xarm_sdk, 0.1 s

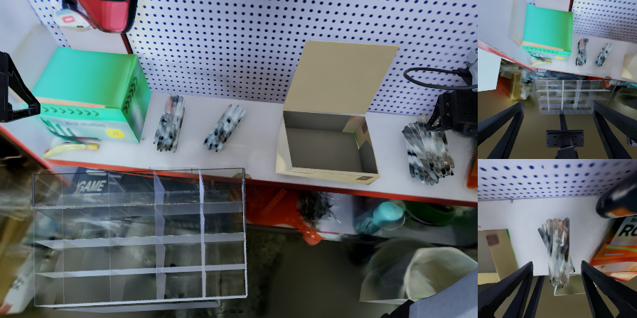R 372 -453 122, 25 -4 -97, -18 -98 -1, 72. L 279 275 312, 45 0 -89, 1 -100 1, 98. Camera 56 -3 550, 51 -4 -86, -5 -100 2
right.set_servo_cartesian([372.0, -452.8, 122.4, -179.5, -14.8, -10.7])
right.set_gripper_position(624)
left.set_servo_cartesian([279.0, 274.7, 311.6, 179.3, -26.8, 1.1])
left.set_gripper_position(850)

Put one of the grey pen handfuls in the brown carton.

right.set_servo_cartesian([371.3, -453.7, 96.7, -179.6, -14.3, -10.6])
right.set_gripper_position(621)
left.set_servo_cartesian([279.1, 274.7, 311.7, 179.3, -26.8, 1.1])
